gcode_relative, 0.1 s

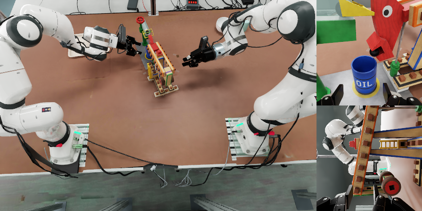R 347 -162 211, -29 96 0, -3 -1 -100, 41. L 569 97 81, 4 -87 -49, -100 -4 -1, 73. Camera -257 11 1030, 39 -1 -92, -5 -100 -1

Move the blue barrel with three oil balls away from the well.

T1 G91 G1 X0.0 Y0.0 Z0.0 A0.0 B0.0 C0.0 S40.4
T2 G91 G1 X0.0 Y0.0 Z0.0 A0.0 B0.0 C0.0 S72.2
